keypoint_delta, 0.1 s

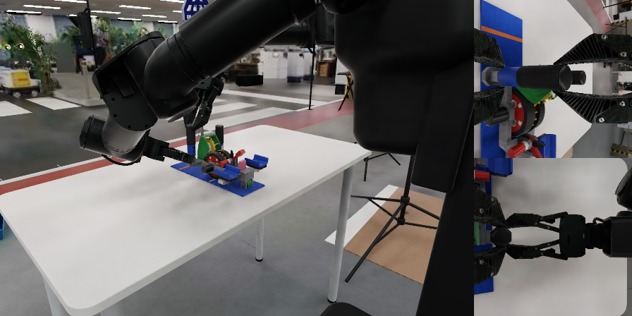R -137 236 933, -35 87 -35, -72 -1 69, 27. L -145 331 924, 62 44 65, 73 0 -69, 28. Camera 403, 0 34 94, 100 0 0

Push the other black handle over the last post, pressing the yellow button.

R500500500481500519519500482 L498501499507500494491500507
